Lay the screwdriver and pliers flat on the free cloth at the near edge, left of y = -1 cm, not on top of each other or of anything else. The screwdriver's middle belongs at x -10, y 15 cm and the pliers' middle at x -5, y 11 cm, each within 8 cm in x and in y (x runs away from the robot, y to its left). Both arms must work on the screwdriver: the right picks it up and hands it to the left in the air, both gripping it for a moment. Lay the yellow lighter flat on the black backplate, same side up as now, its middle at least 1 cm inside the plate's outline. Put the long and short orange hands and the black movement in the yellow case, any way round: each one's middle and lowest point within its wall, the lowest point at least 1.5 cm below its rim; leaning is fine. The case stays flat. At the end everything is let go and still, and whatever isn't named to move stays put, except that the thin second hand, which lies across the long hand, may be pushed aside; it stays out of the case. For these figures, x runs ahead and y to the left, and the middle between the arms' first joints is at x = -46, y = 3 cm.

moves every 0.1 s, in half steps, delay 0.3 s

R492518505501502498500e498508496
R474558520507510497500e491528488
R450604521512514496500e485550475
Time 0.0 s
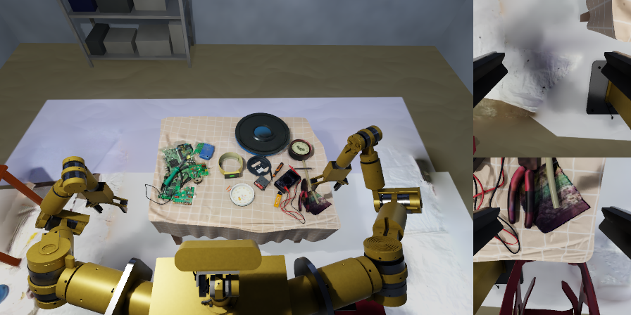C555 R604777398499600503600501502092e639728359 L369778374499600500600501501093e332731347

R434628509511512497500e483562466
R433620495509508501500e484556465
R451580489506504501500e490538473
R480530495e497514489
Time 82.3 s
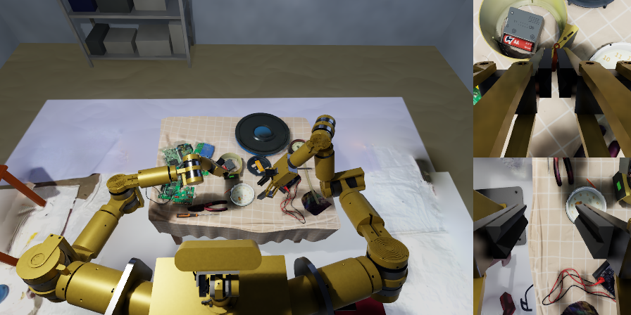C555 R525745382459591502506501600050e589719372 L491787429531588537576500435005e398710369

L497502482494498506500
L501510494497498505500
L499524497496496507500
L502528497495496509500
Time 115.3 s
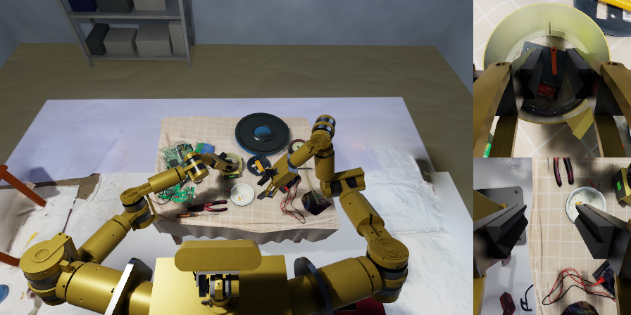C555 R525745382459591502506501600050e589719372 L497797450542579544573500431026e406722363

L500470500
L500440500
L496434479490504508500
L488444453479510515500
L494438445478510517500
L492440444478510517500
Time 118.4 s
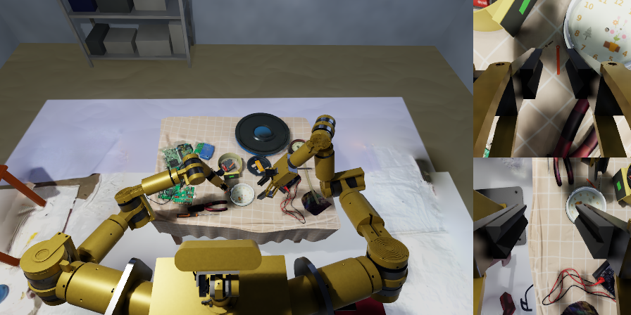C555 R525745382459591502506501600050e589719372 L489798415533592521564495423026e401724364

hold
hold
L500500500500500500496
hold
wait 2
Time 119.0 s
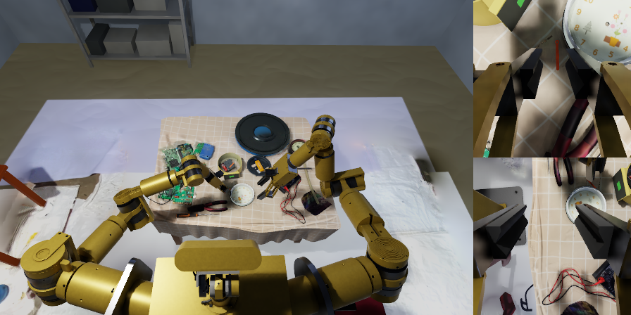C555 R525745382459591502506501600050e589719372 L489798415533592520564494423025e400725363

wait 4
L500500500500500500495
L500500500500500500495
hold
hold
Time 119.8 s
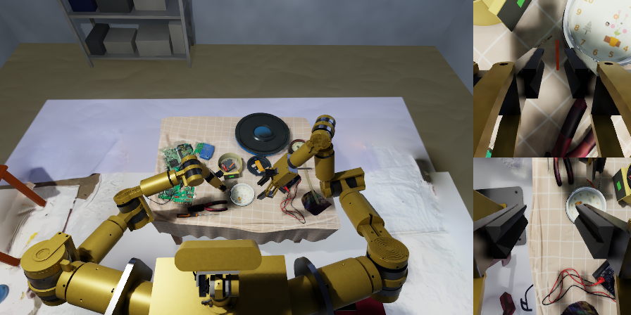C555 R525745382459591502506501600050e589719372 L489798415533592520564494423021e400725363

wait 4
L500500500500500500494
L500500500500500500494
hold
hold
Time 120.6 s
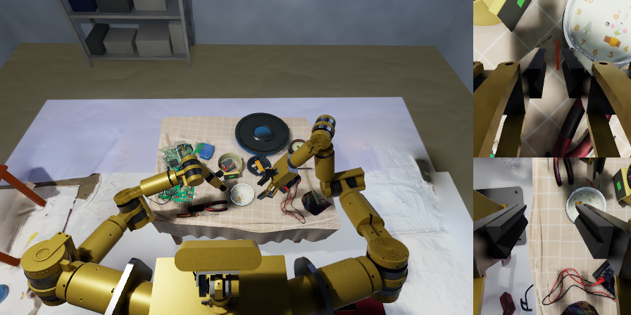C555 R525745382459591502506501600050e589719372 L489798415533592521564494423016e400725363

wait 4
L503512499e498508496
L509538496502500497500e493524489
L510544495503500495500e489530487
L501528494e493518491
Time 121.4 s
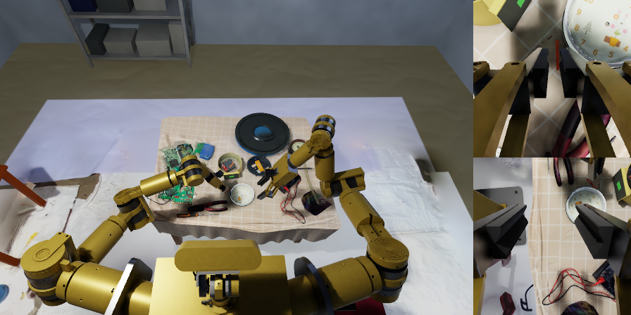C555 R525745382459591502506501600050e589719372 L489799415533592521564494423012e400726363

L499510497
L498502499
hold
hold
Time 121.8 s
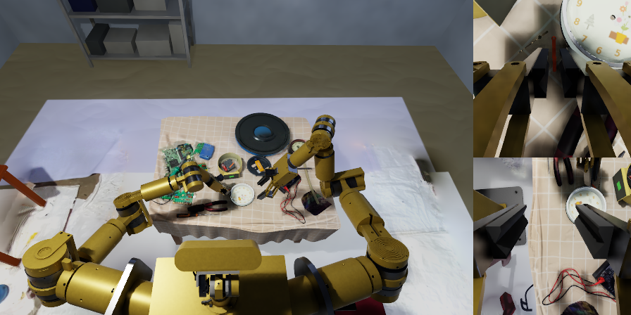C555 R525745382459591502506501600050e589719372 L490805414535591522564494423012e399730361

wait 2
L500500500502498501500
L500504500
L502506497
L501504498
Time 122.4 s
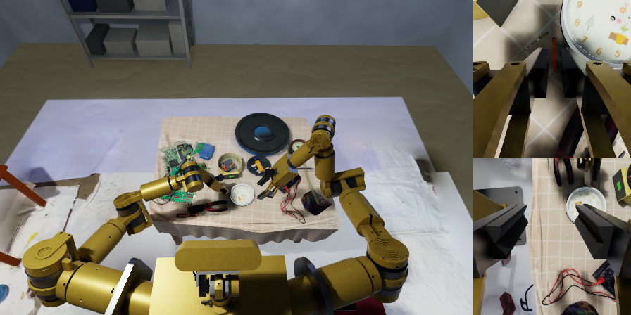C555 R525745382459591502506501600050e589719372 L490804415535591523565494424012e398730361

L500504500
L500504500
L499504502
L500500500
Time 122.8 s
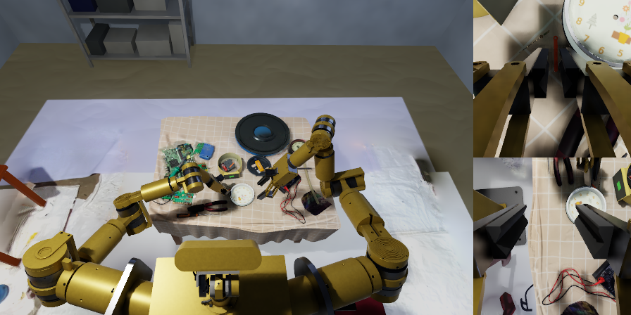C555 R525745382459591502506501600050e589719372 L490805414535591523564495424012e398730361

hold
L496506507
L496506507
L499504502
L500506500
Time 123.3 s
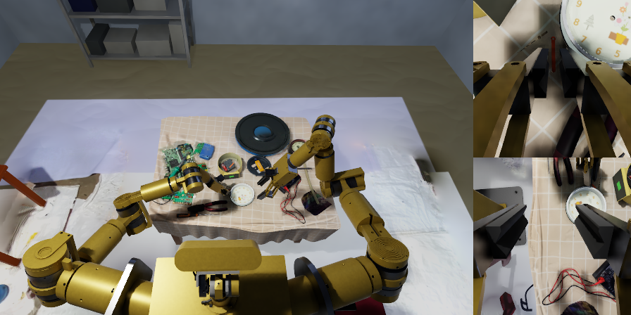C555 R525745382459591502506501600050e589719372 L490805414535591523564494424012e398730361

L499504502
L500500500500500500500
L500500500
L500514507
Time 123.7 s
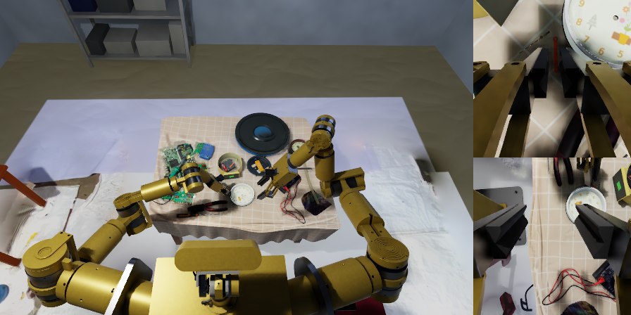C555 R525745382459591502506501600050e589719372 L491805414535591523564494424012e398730361

L502512504
L503526511
L497506501
L498532511
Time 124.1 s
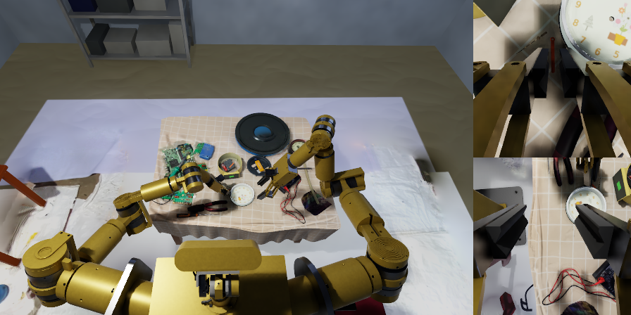C555 R525745382459591502506501600050e589719372 L491805415536591522564493424012e398730361

L501520503
L500500500500500500500
L500500500
L494498506
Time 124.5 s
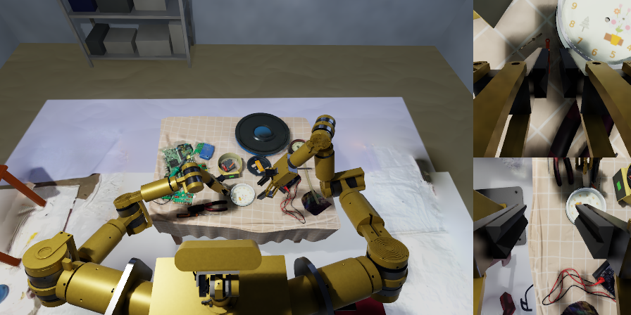C555 R525745382459591502506501600050e589719372 L492805414536591522564493424011e399730361

L497492501
L501494503
hold
L500500500
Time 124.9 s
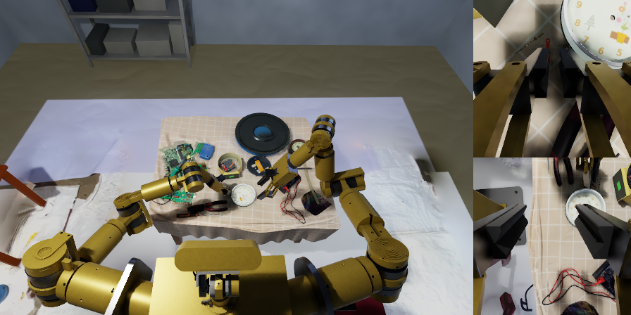C555 R525745382459591502506501600050e589719372 L492804413536591521564492424011e399730361

hold
hold
hold
hold
hold
hold
L500502500
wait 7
L500500500500500500495
L500500500500500500495
hold
hold
hold
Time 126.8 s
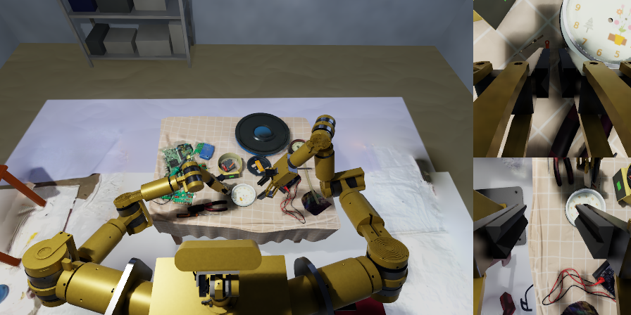C555 R525745382459591502506501600050e589719372 L492804413536591521564492424003e399729361

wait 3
L500496500
L499492502
L499492502503502502515
L500494500504502505515
L500498500501500503511
hold
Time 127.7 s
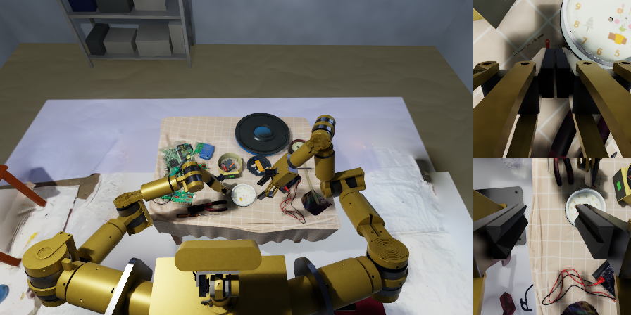C555 R525745382459591502506501600050e589719372 L492803413536591522564493424007e399729362

hold
hold
hold
L500500500500500500495
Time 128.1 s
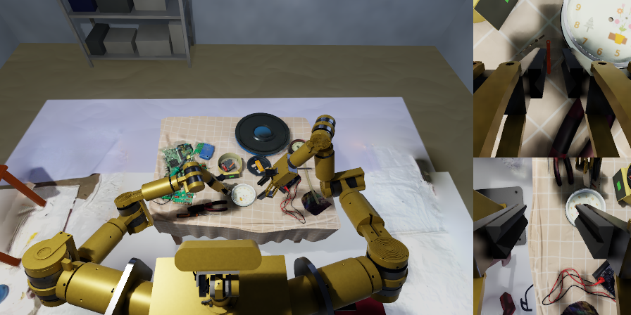C555 R525745382459591502506501600050e589719372 L492803413535591522564495423017e400729362

L500500500500500500495
hold
hold
hold
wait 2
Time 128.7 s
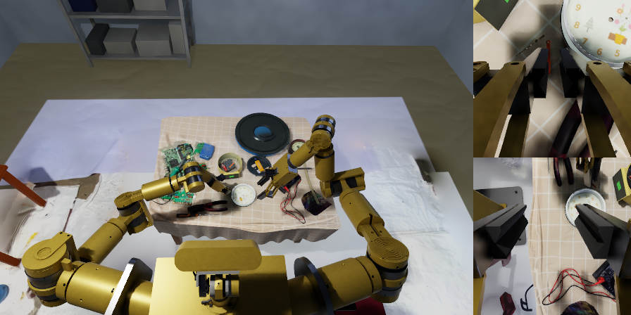C555 R525745382459591502506501600050e589719372 L492803414535591522564495423012e400729362

hold
L499500502
L496502502
L496502502
L496500502
L496500502
L495502501
L495502501
L495500504
L496502502
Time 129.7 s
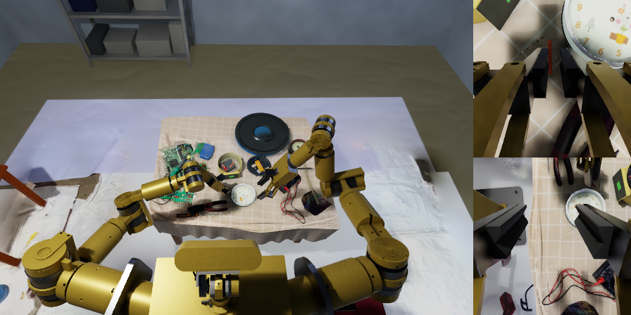C555 R525745382459591502506501600050e589719372 L491803414535591523564495423012e399729362

L499504502
L500504500
L500504500
L500504500
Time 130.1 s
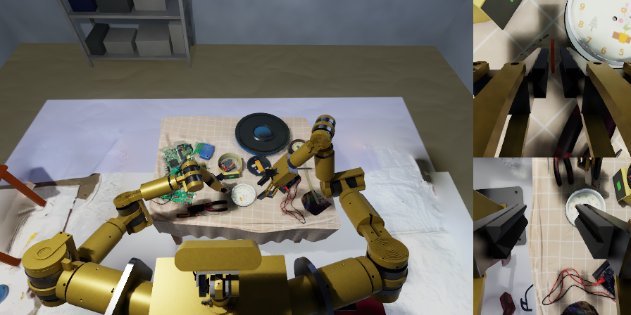C555 R525745382459591502506501600050e589719372 L491803414535591523564495423012e399729362

L500504500
L498506499
L498506499
L500504500
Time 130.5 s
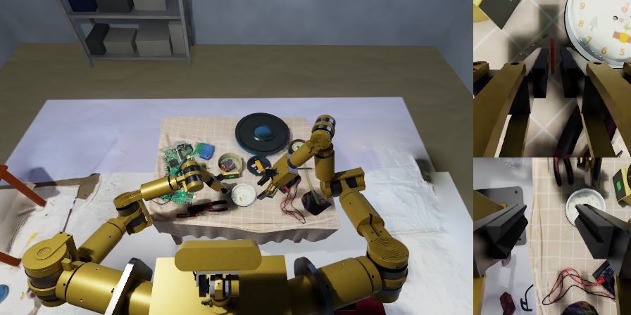C555 R525745382459591502506501600050e589719372 L491804414535591522564494423012e399729362

L500504500
L500504500
L500504500
L499506502
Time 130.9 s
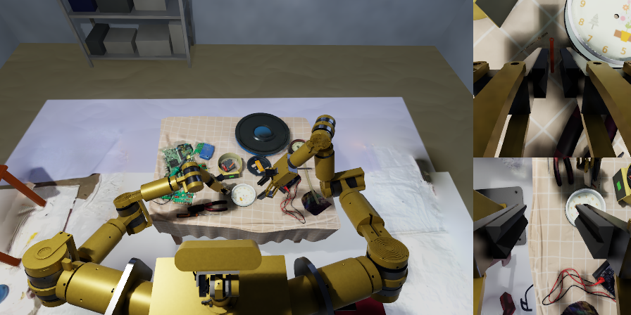C555 R525745382459591502506501600050e589719372 L491805414535591522564494423012e398729361

L499506502
L498504499
L500500500
L500500500500500500500
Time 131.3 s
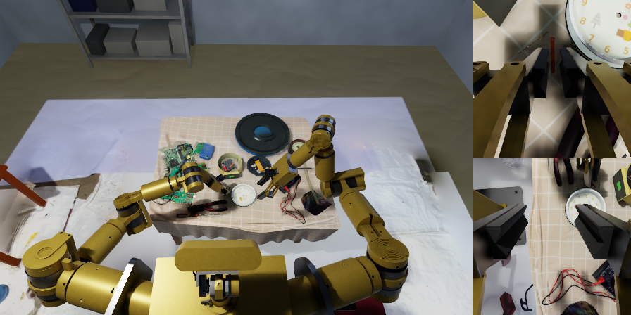C555 R525745382459591502506501600050e589719372 L491805414535591522564494423012e398730361

L503496495
hold
hold
L500502500
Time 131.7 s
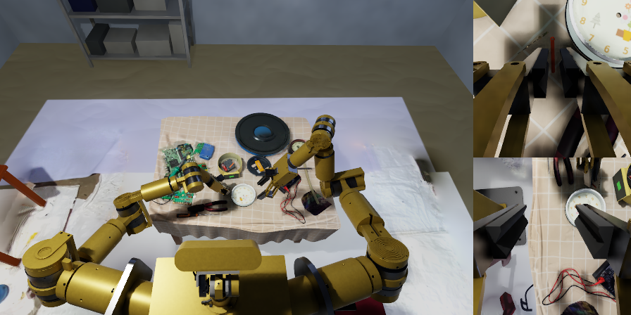C555 R525745382459591502506501600050e589719372 L491805414535591522564494423012e398730361

L499504502
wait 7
L500502500
hold
hold
hold
hold
hold
hold
L501498498500500500495
L501498498500500500495
hold
hold
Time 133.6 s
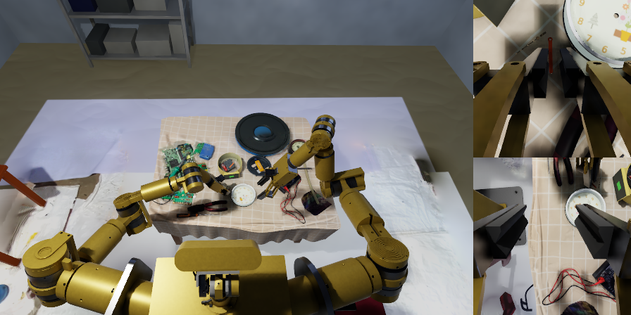C555 R525745382459591502506501600050e589719372 L491805414535591522564494423010e398730361

hold
hold
hold
hold
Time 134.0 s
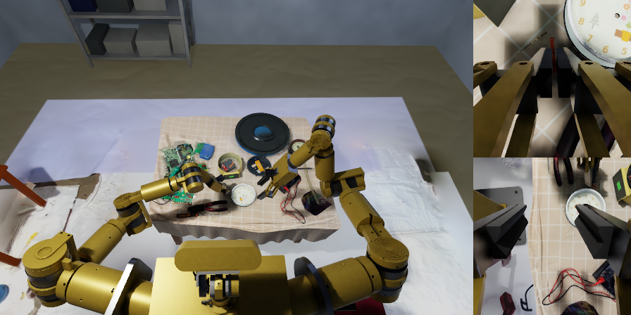C555 R525745382459591502506501600050e589719372 L491805414535591522564494423005e398730361

L499496502
L500492500
L498490499
L497488498
L498468499
L500450500
L505442531508496495500
L505446557514492492500
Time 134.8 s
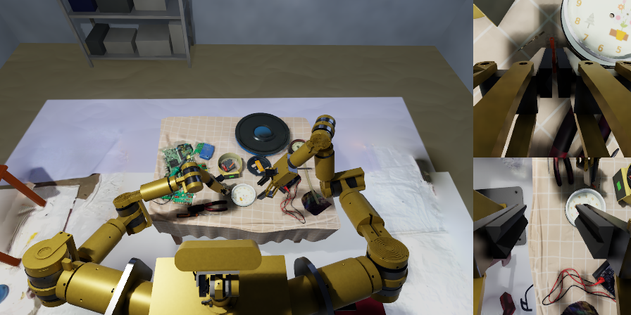C555 R525745382459591502506501600050e589719372 L491802413535591522564493423005e398729362

L502450562517490491500
L502452562517490491500
L502474536509494493500
L498492511
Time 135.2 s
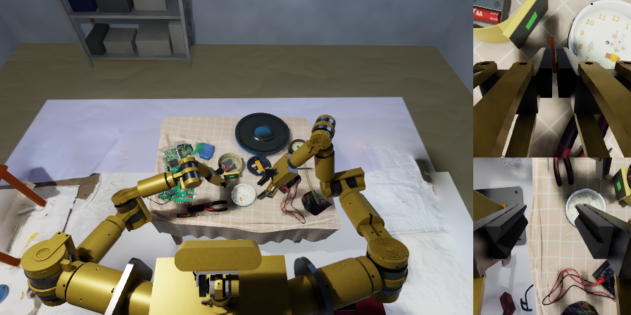C555 R525745382459591502506501600050e589719372 L492791421538587531568496426005e397726364

hold
hold
hold
hold
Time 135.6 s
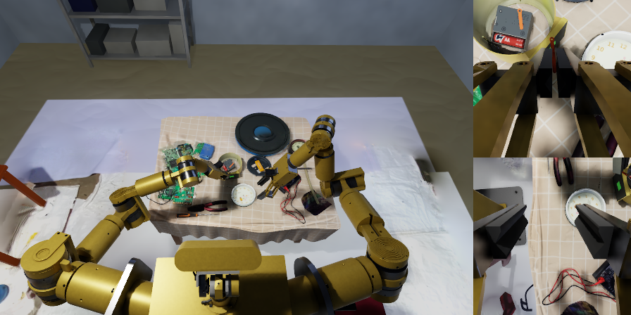C555 R525745382459591502506501600050e589719372 L492787427539585535569498428005e396725364

L504502509e506496501
L512508535e518488501
L514512567504498498500e529482501
L512510589506494494500e532478501
L502508594508494495500e535474500
L495502586508494498500e533476499
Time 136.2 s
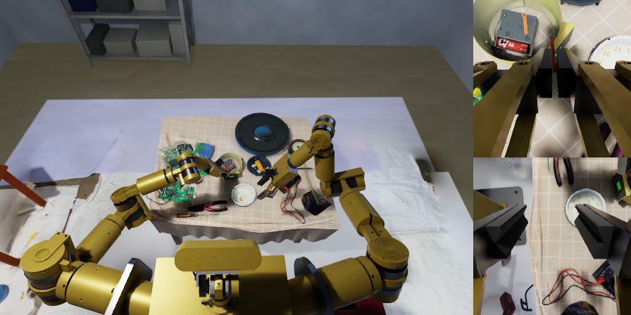C555 R525745382459591502506501600050e589719372 L493789434540584536570497428005e399723365

L495500555505494499500e524482498
L498498522e510492499
L500498504
hold
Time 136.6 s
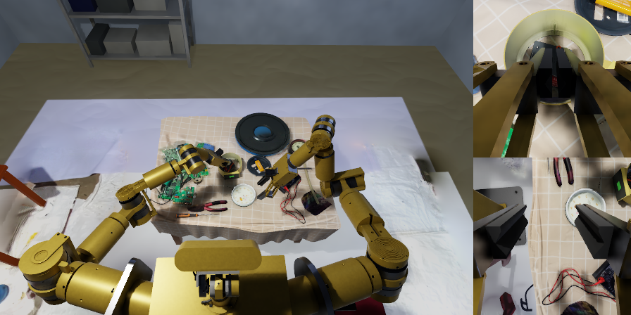C555 R525745382459591502506501600050e589719372 L493790451541581542573499431005e404720365

hold
hold
L500490500500500500540
L500480500500500500540
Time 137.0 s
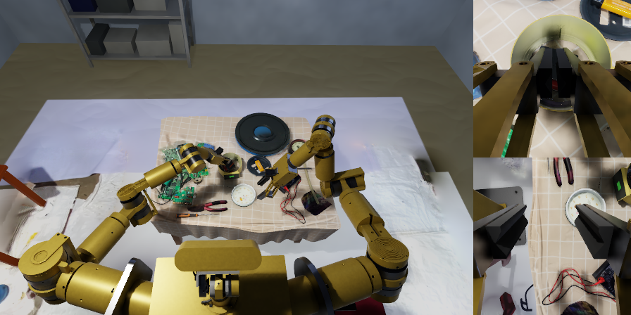C555 R525745382459591502506501600050e589719372 L493790451541581542573499432005e405719365

L502486501500500500540
L502494501500500500540
L500500500500500500540
L500500500500500500528
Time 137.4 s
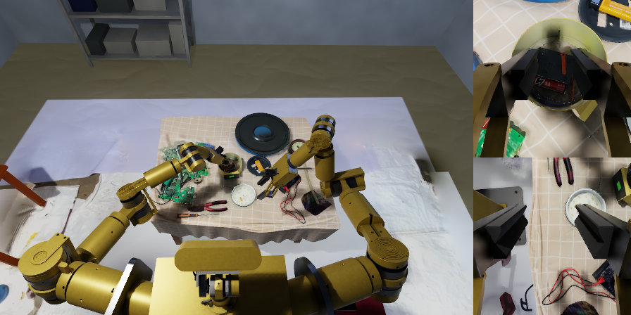C555 R525745382459591502506501600050e589719372 L493787451541581542573499431047e405718365

L500500500500500500512
hold
hold
hold
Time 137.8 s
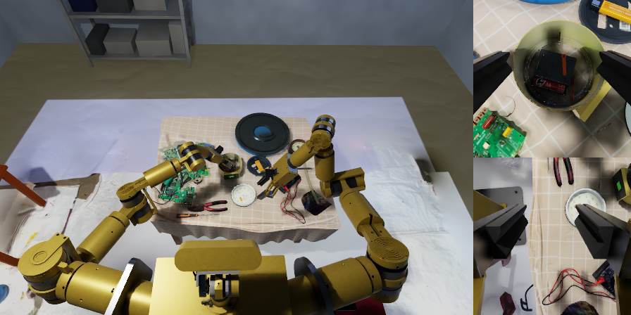C555 R525745382459591502506501600050e589719372 L493787451540581542573499432088e405718365

L508502495500504500460
L514504492501506498460
L518504490501506498460
L519506488501508498460
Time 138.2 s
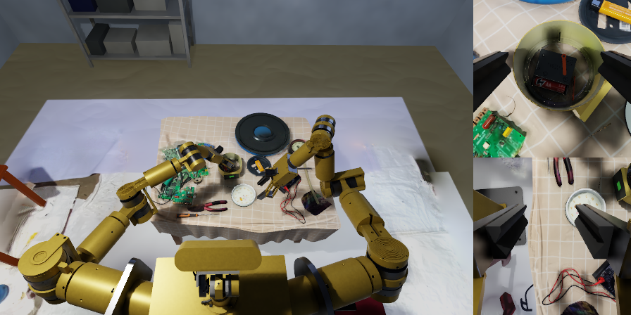C555 R525745382459591502506501600050e589719372 L493787451541581542572500431079e405718365

L519504488501508498465
L518504490501506498478
L520504491503506499500
L519506488503508499505
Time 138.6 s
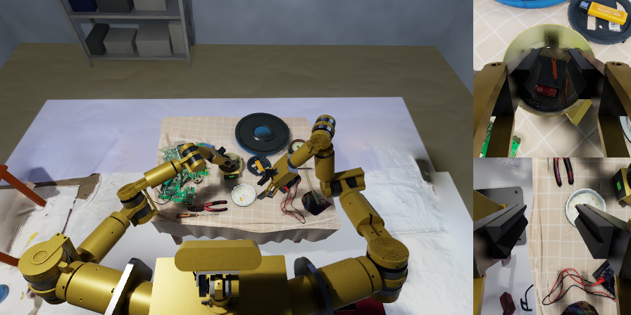C555 R525745382459591502506501600050e589719372 L497788449544580541568500427011e405718365

L519506488501508498505
L515506490
L511504493500504500500e498492503
L511502493e497490505
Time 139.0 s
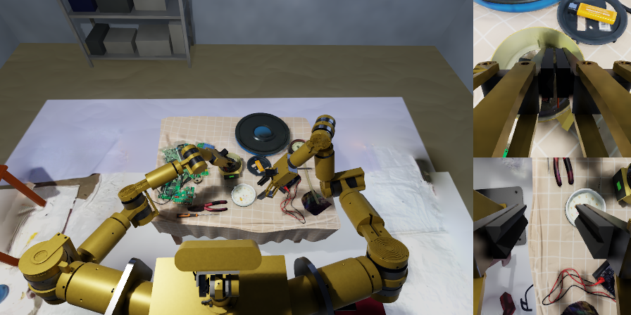C555 R525745382459591502506501600050e589719372 L501788447547579540564500423003e406719364

L508500498503504499500
L509502496
L505502496500502500500
L504506498
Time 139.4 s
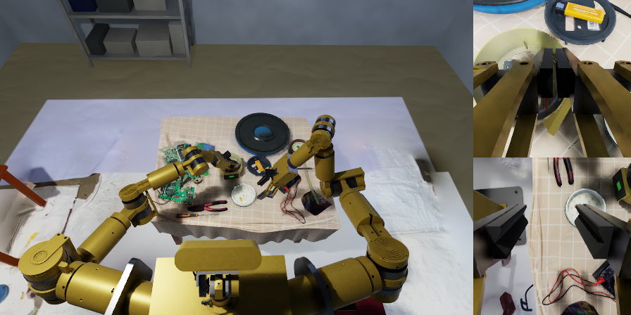C555 R525745382459591502506501600050e589719372 L504789445549578539562500422004e407718364

L500508500
L500508500
L500510500
L500510500
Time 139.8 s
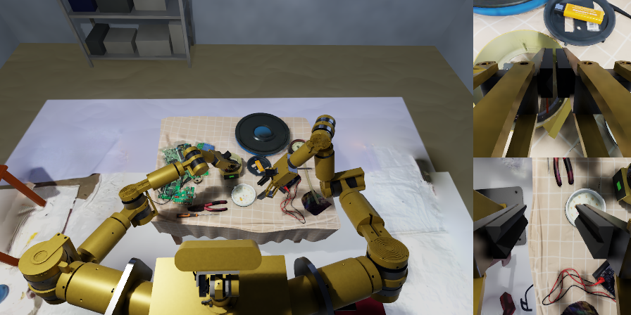C555 R525745382459591502506501600050e589719372 L505790445549578538561500421004e407719364

L499508497
L501506498
L500508500
L500506500e494494506
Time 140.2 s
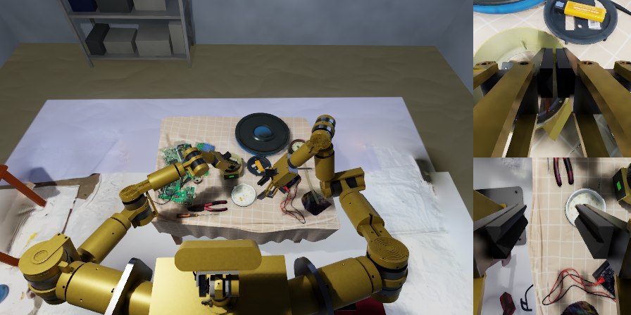C555 R525745382459591502506501600050e589719372 L504792445549578538562500421004e407719364

L500506500e492494505
L495504504
L497504501
L500504500
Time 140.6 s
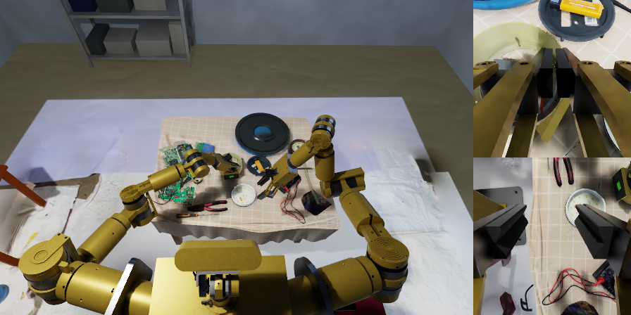C555 R525745382459591502506501600050e589719372 L505793444550578538561499421004e407719363

L500504500
L500506500
L501506498
L501506498
